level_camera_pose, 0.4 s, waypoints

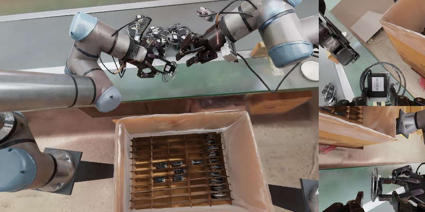R 56 490 364, -71 71 -4, -71 -71 -4, 52. L -14 537 367, 71 71 4, -43 47 -77, 39. Camera 737, -6 93 36, 100 6 0
R514623341429571496429429496052 L497634342571571504457547423039

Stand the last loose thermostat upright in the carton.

R506630340429570496430429495052 L496634342571571504457547423000
